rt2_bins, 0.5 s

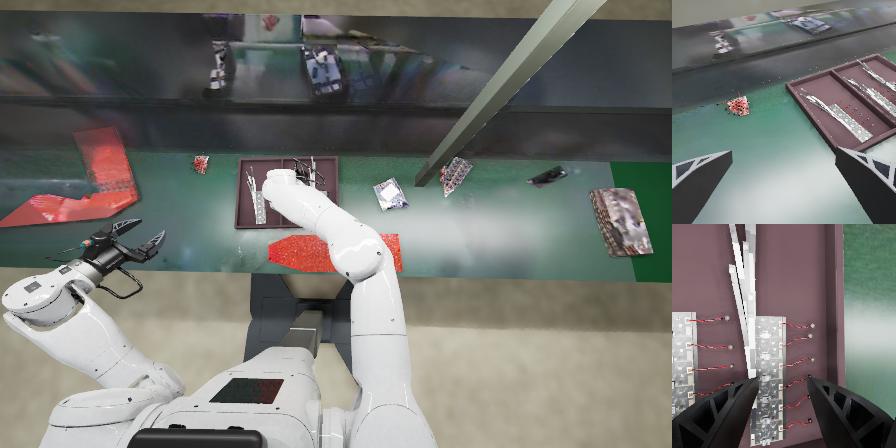R 509 -47 69, 21 -28 -94, 3 -96 29, 39. L 362 416 240, 75 -30 -60, -38 -92 -2, 90. Camera 237 -129 938, 21 1 -98, 2 -100 0

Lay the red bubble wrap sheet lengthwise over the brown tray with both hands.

0 120 122 129 137 121 123 141 128 128 128 128 128 128 0
